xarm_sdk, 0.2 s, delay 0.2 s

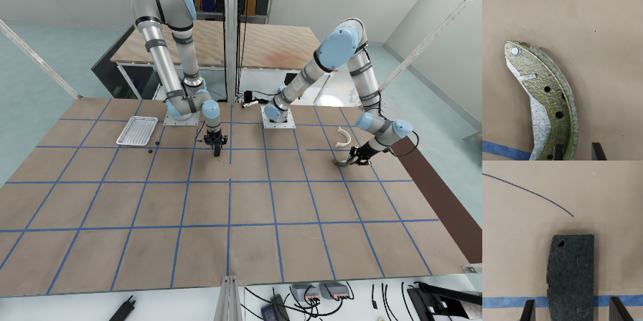R 326 -88 48, 0 0 -100, 0 -100 0, 56. L 446 764 66, 1 0 -100, 96 27 1, 24. Camera 866 9 805, -50 7 -86, 3 100 6
right.set_servo_cartesian([325.8, -88.1, 47.9, -180.0, -0.1, 0.1])
right.set_gripper_position(538)
left.set_servo_cartesian([446.0, 764.4, 66.3, 179.6, 0.0, 105.9])
left.set_gripper_position(226)

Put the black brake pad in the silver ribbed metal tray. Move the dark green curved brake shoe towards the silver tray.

right.set_servo_cartesian([332.5, -88.4, 31.6, -180.0, -0.1, 0.6])
right.set_gripper_position(539)
left.set_servo_cartesian([443.4, 773.5, 49.2, 179.6, 0.0, 105.3])
left.set_gripper_position(234)
